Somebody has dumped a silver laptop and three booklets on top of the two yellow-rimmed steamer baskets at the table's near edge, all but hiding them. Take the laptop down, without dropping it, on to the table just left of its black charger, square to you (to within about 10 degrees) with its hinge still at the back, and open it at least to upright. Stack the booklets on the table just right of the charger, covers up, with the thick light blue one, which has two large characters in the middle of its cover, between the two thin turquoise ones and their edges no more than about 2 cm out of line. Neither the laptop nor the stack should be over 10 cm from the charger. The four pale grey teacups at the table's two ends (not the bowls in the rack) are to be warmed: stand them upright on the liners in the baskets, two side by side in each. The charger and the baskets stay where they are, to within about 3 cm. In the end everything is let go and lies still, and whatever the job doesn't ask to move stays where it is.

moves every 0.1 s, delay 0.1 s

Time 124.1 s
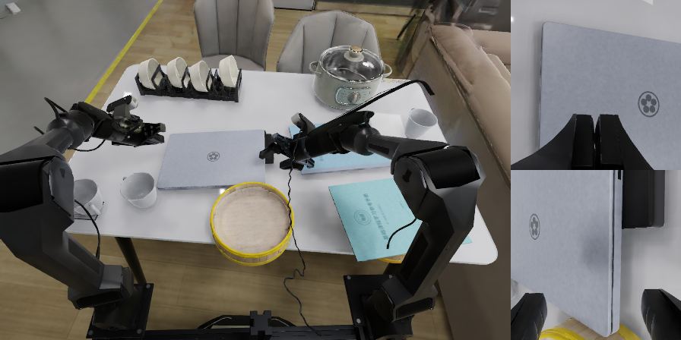C553 R510652375432569524572570504061 L432641385538577551591459494000

R493512487491497505500
R492511486491497505500
R492512486491497505500
R493509487492498504500
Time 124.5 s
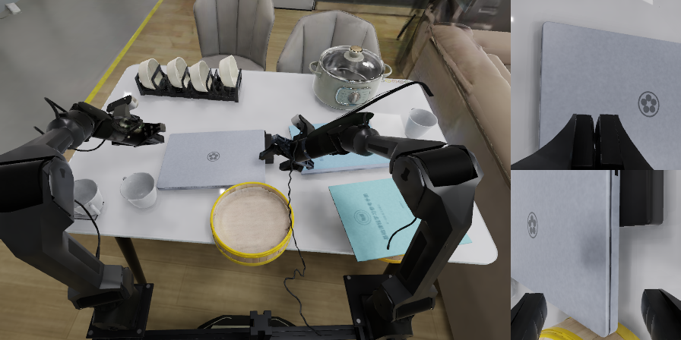C553 R509654374430568522570571502061 L432641385538577551591459494000

R495505491495498503500
R497501495497499502500
R498500497
hold
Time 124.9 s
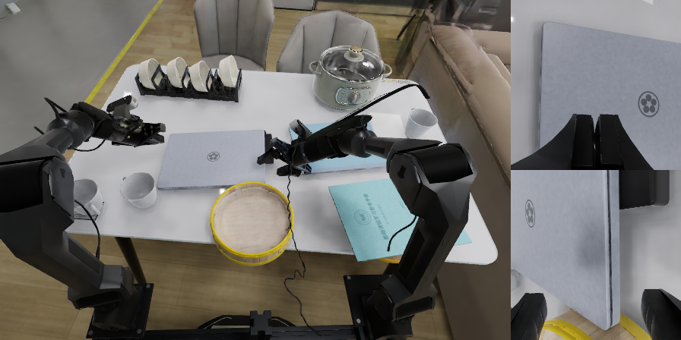C553 R508655372428567518568573500061 L432641385538577551591459494000

hold
hold
R494505501
R489510502
R484514503
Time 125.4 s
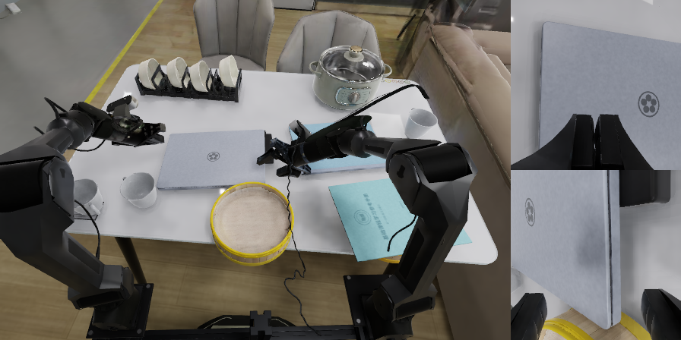C553 R507656372428567517568574498061 L432641385538577551591459494000

R482515506
R481513507
R481512508503500499500
R482506507503500499500
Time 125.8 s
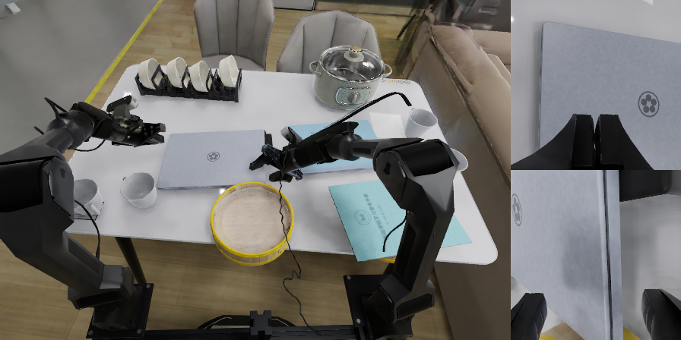C553 R501663372428567516568573498061 L432641385538577551591459494000

R483501506503500499500
R490497505503500500494
R496496504502500500494
R500496505502500500488
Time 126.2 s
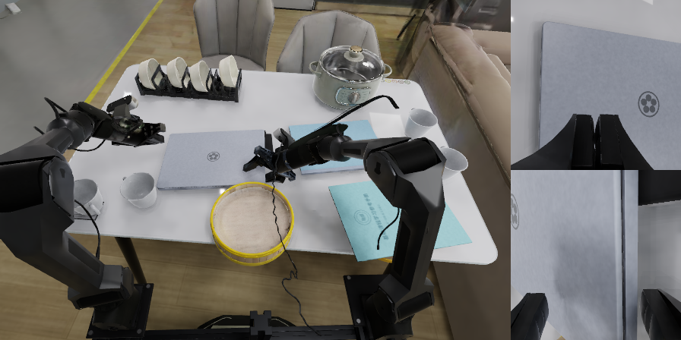C553 R498664373428568516568573498056 L432641385538577551591459494000

R501496505502500499488
R501494506502500499488
R500491506502500500488
R498489506503500500488
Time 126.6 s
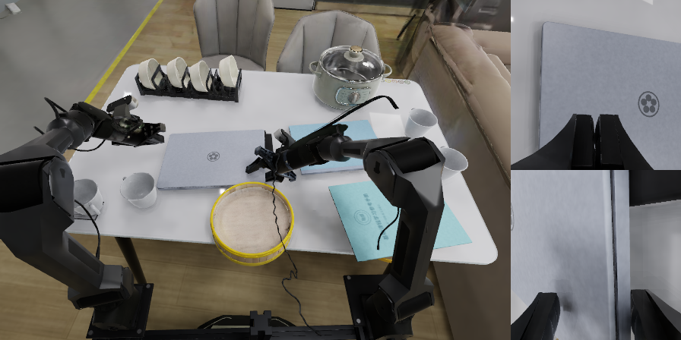C553 R499665373429568516569572497039 L432641385538577551591459494000

R497487506503500501488
R496487506503500501488
R496487506503500501494
R496487506503500501494
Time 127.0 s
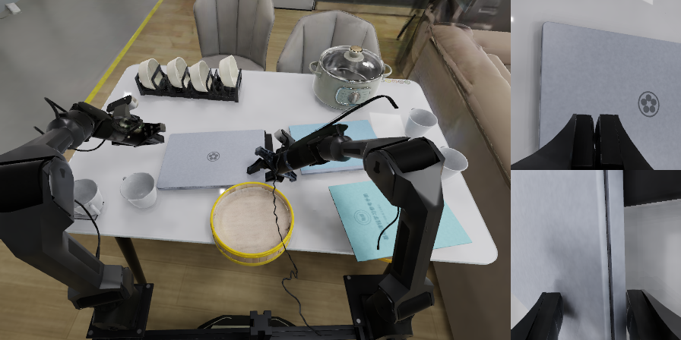C553 R499665373429568516569572497038 L432641385538577551591459494000

R496487506503500501494
R496487506503500501504
R497488506503500501500
R497488505503500501500
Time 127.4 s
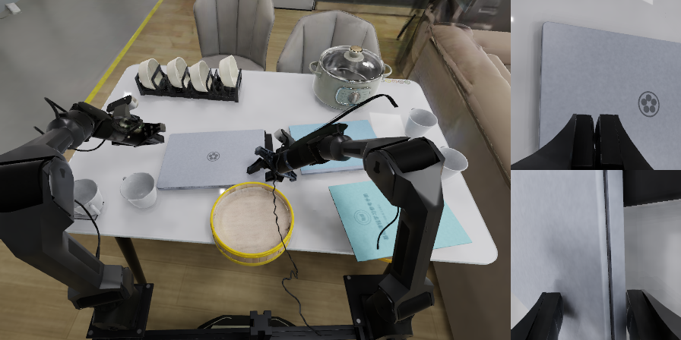C553 R499665373429569515569572497038 L432641385538577551591459494000

R497490505503500501500
R497491504503500501500
R498491504503500501500
R499492504
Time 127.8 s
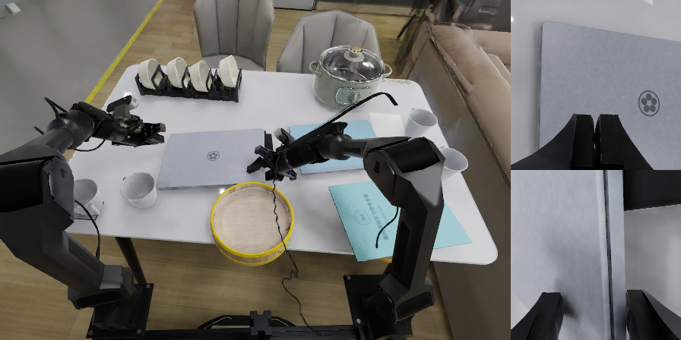C553 R499664373429569515569572498038 L432641385538577551591459494000

R499493504
R499495503
R499497502
hold
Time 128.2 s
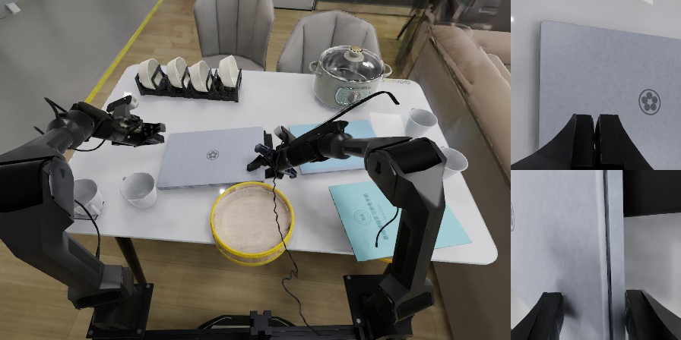C553 R499663374429568516569572499037 L432641385538577551591459494000

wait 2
R497498501
R495497502
R493497502500501500504
R492497502
R489499501
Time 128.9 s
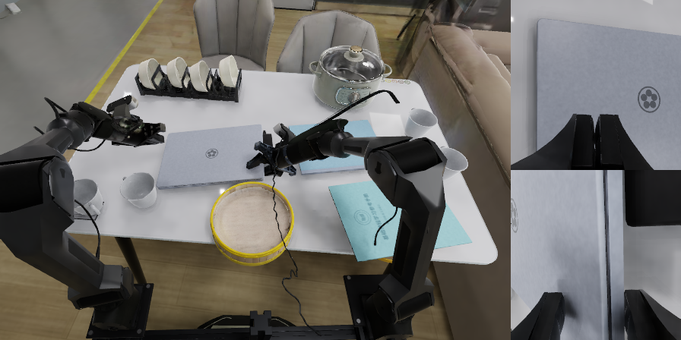C553 R498661376429568518569572501035 L432641385538577551591459494000

R488500501
R485502501498500500504
R484505501
R483507500497500500500
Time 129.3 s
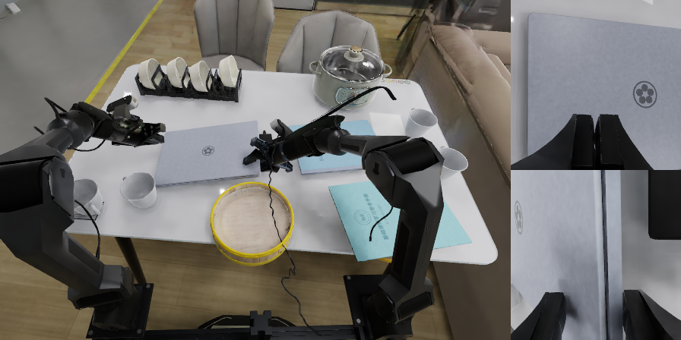C553 R495659378428567519568573502033 L432641385538577551591459494000

R483509500497500499504
R484510500497500499500
R484511500497500498500
R484513500497500498500
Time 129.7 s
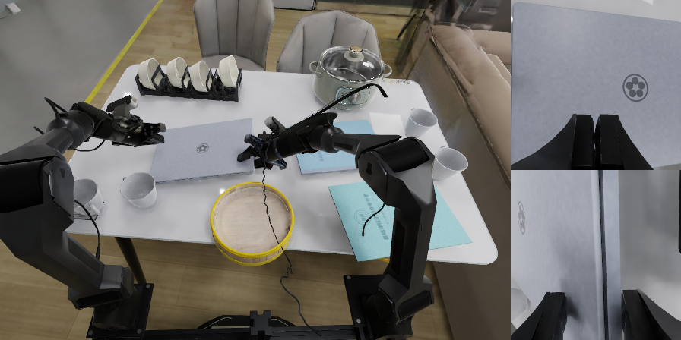C553 R490659380427566519567574501032 L432641385538577551591459494000

R484514500497500498500
R484516500498500498500
R484516500498500497500
R484516500499500497500
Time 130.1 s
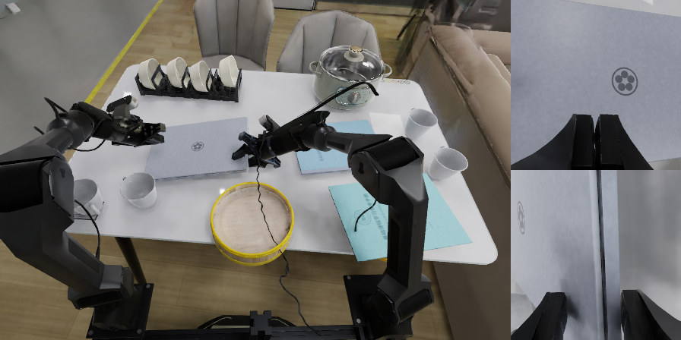C553 R486659382427566518567574500032 L432641385538577551591459494000

R484516500499500497500
R489516498499499497500
R493514496499499497500
R496513495499499497500
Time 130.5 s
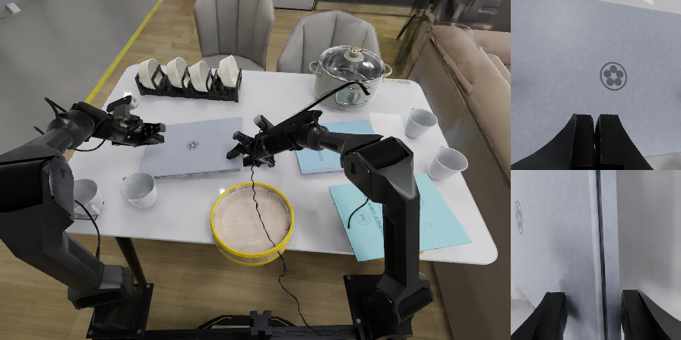C553 R483661383427566518567575499032 L432641385538577551591459494000

R497513495499500496500
R497513495500500496500
R497513495499500497500
R497513494499499497500
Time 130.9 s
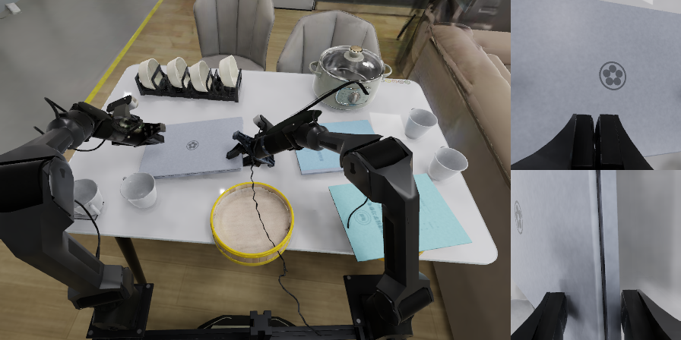C553 R483661383427566518567574499032 L432641385538577551591459494000

R497513494499499497500
R497513495499499497500
R497513495500500497500
R497513495500500497500
R497513495500500497500
R497512494499499497500
R498512494499499497500
R497512494499499497500
R497509494499499497507
R498507494499499497500
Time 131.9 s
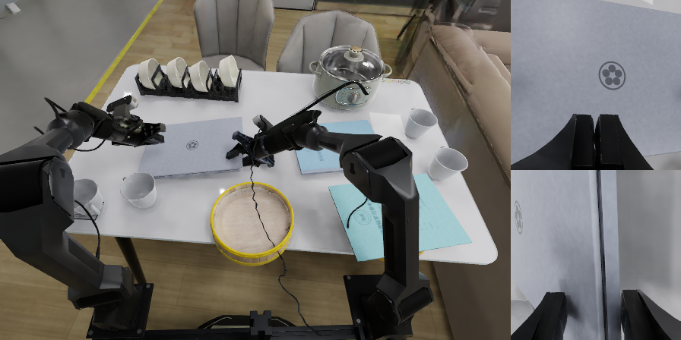C553 R483661383427566518567574499033 L432641385538577551591459494000

R498507494499499497514
R498507495500499497505
R499504496
R501498499500501500495
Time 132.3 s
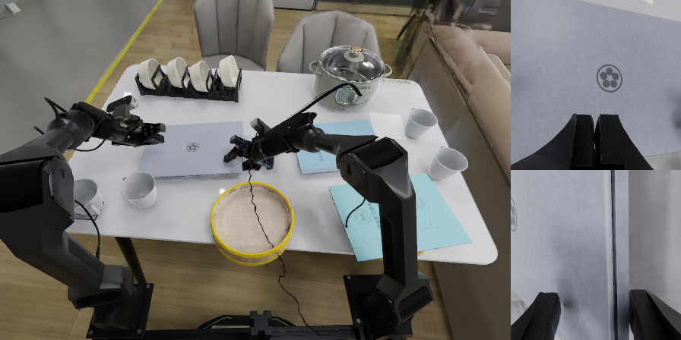C553 R482664382429569516570572500039 L432641385538577551591459494000

R501494501
R501494501
R500494501
R500495501500501501506
R500497500500501501506
R501501500500500500511
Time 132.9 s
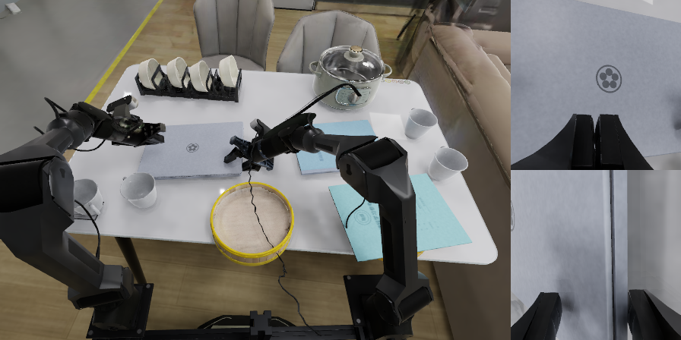C553 R482664382429568517569572499044 L432641385538577551591459494000

R502504501500500500508
R503506500
R504507500
R507506501
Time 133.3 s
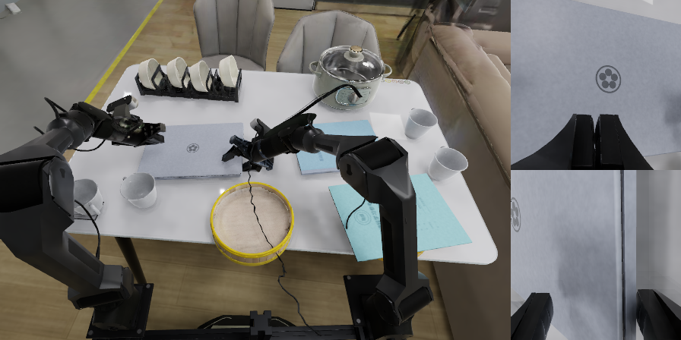C553 R482664382429568518569573499053 L432641385538577551591459494000

R510506500
R511505500
R513505500
R514503501
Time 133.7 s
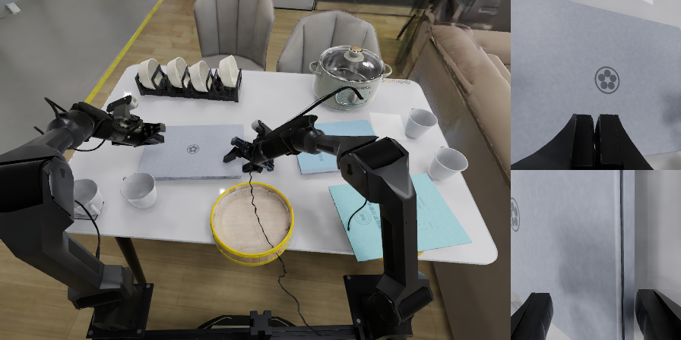C553 R483665382429568518569572499053 L432641385538577551591459494000

R514503500
R514503499
R514504499
R516518496497498497500
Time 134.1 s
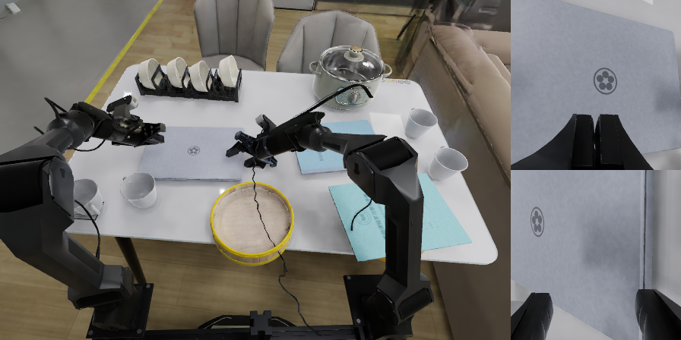C553 R485657384426564522566575501053 L432641385538577551591459494000

R518528494495497495500
R516531493495497495500
R514531492495497495500
R513532491495497494500
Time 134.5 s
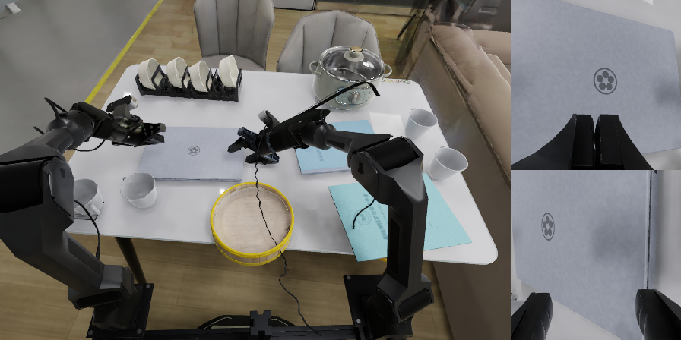C553 R486657385426563522565576502053 L432641385538577551591459494000

R512532491494498495500
R512531491494498495500
R512532491494498495500
R510528492495498495500
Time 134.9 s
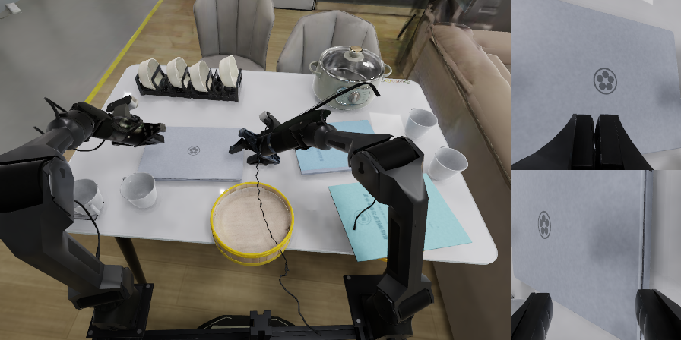C553 R488659384427565521566575501053 L432641385538577551591459494000

R506521494496498496500
R503512496498498497500
R502505498
hold
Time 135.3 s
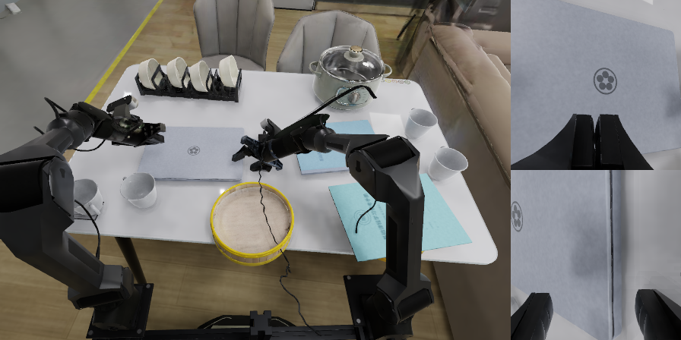C553 R489664382429568517569573500053 L432641385538577551591459494000

hold
hold
hold
R502488498 L510499496500501499500
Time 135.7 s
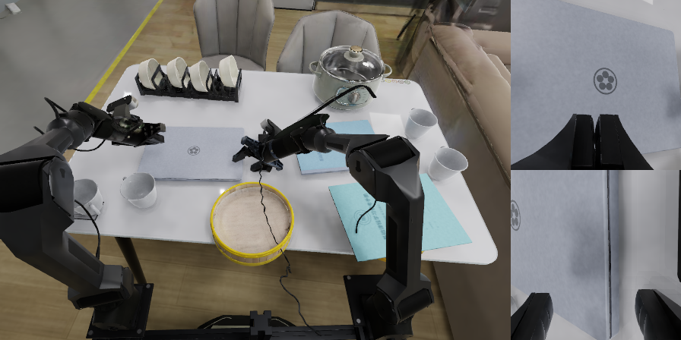C553 R489664382429568517569572500053 L432641385538577551591459494000

R505476495 L519497492499501499500
R519461490502502499500 L536495483497502498500
R532451485504503498500 L548496476495502498500
R548451480507505497500 L556496472494503498500
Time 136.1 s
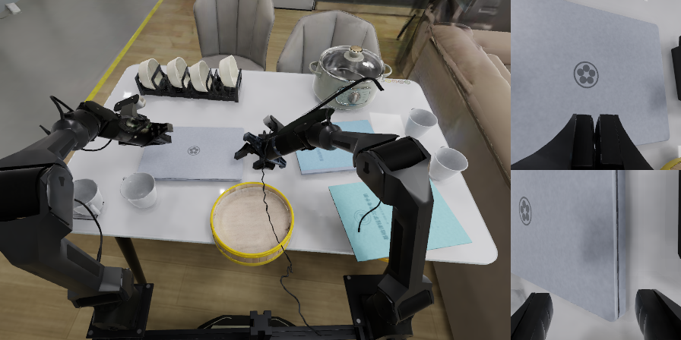C553 R494655379430569518570572500053 L443638380541577548590457491000

R559454478509507495500 L559495471495503498500
R565457477512510495500 L560496471496503498514
R567459477514511494500 L560496472496503498506
R569462478516513493500 L560498473496503498500
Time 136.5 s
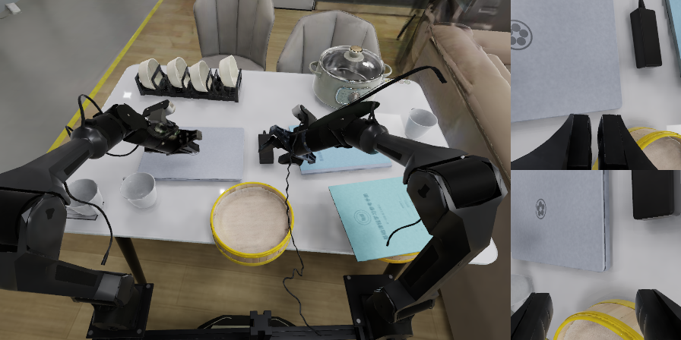C553 R514638369435569532573568502053 L464635368546579540588455487007

R571466480517515492500 L559498474495502498500
R573472480518518491500 L560498476496501497512
R575477480518520490500 L561496478497501496512
R578483480518523488500 L562496480497499496516
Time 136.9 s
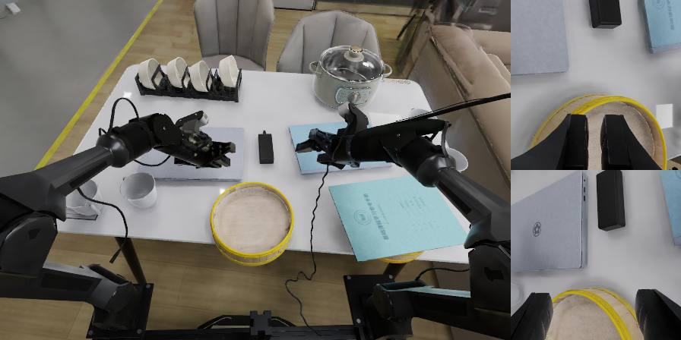C553 R536625358447565555579561503053 L484634356551580531586451487013

R581487482518526486500 L563498481497498496510
R583494482515529483495 L564501482496497495515
R585498483513531482495 L565502482497496495511
R587502483510533481495 L566501482497495493516
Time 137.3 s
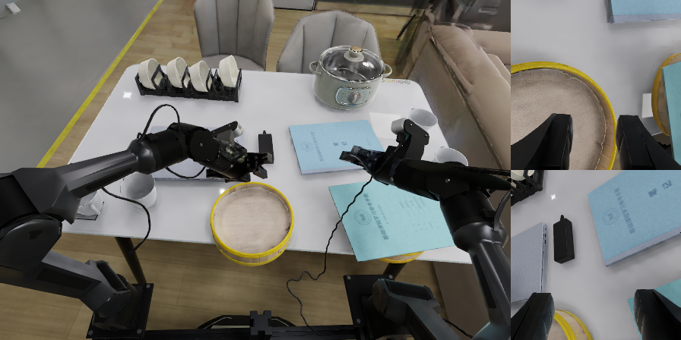C553 R561620348477559577588547490049 L505633345554581525584447491032

R588503482508535481500 L566499482498494493511
R589503481503536481500 L566498483498494491515
R591502480500536482500 L565497484498493490510
R592501478495535484495 L564498484498493489514
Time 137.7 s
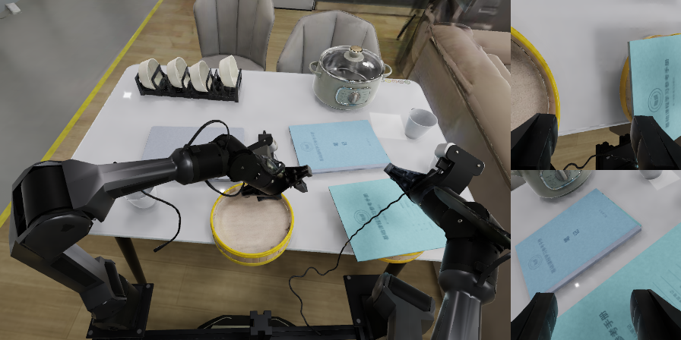C553 R585620338519555582586531460046 L525634335556580521582442501052

R593500477492534486495 L563498484498493489510
R591499476490531489495 L561501485498492489512
R591498476488529490500 L559502486498492488507
R587496478488525491500 L550510490498492490505
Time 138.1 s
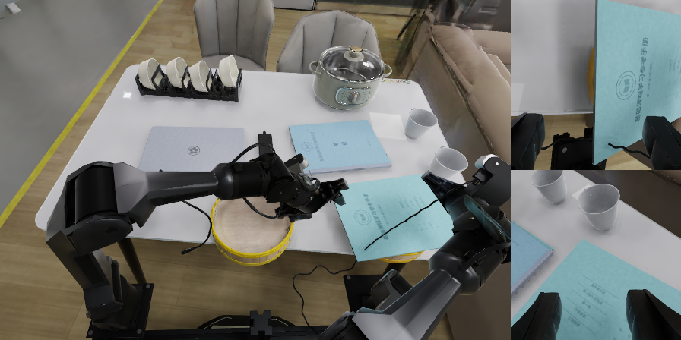C553 R608621328548560564571516431040 L543638327559578520577438514067

R583495479488521492500 L542515494498493492500
R571495483490516493500 L531514498500495494500
R560495488492512492500 L523510501502497495500
R544496494496507493500 L516499503504499495500
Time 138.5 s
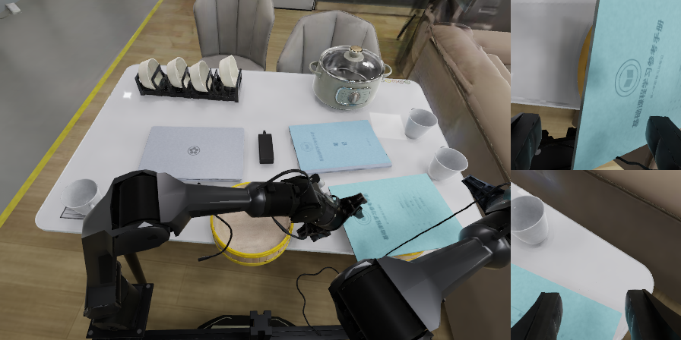C553 R625621320559566546559505419040 L551648323557580520575439526069

R533496499498505493500 L512491505505501494500
R526496502500503494500 L510486506506502494500
R523495504501503494500 L509485506506502494500
R523495504501503494500 L509485506506502494500
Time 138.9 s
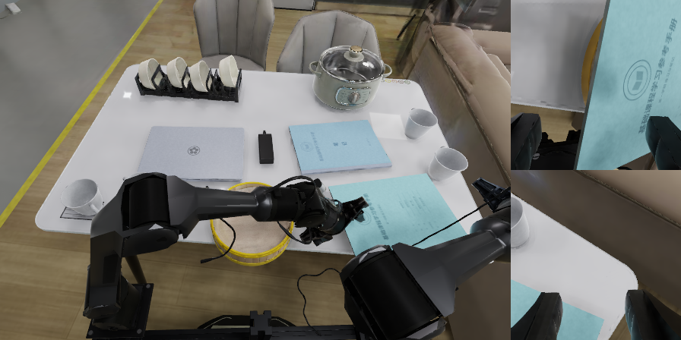C553 R627622319559568543557503418040 L552649323557580520575440528069

R523495503501503494500 L509486506506502494500
R519494503501502494500 L507488505506502495500
R514494503501501495500 L505491503504502496500
R510495502501501496500 L502493501502501498500
